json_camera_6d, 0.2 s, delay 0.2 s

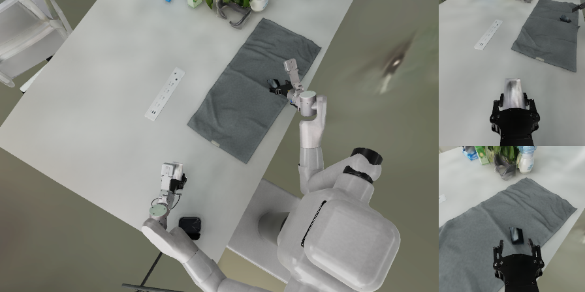R 273 -275 1261, -24 -47 85, 94 -32 9, 70. L -184 127 1170, 10 -48 87, 99 12 -4, 56. Camera 1246, 0 -24 -97
{"right": {"position": [0.273, -0.275, 1.261], "rotation": [-0.230, -0.823, -0.520, 0.942, -0.322, 0.092], "gripper": 0.070}, "left": {"position": [-0.184, 0.127, 1.170], "rotation": [0.089, -0.867, -0.490, 0.991, 0.124, -0.039], "gripper": 0.056}}

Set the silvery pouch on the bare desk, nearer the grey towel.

{"right": {"position": [0.273, -0.275, 1.261], "rotation": [-0.230, -0.823, -0.519, 0.942, -0.322, 0.093], "gripper": 0.070}, "left": {"position": [-0.142, 0.128, 1.207], "rotation": [0.288, -0.825, -0.486, 0.924, 0.373, -0.085], "gripper": 0.015}}
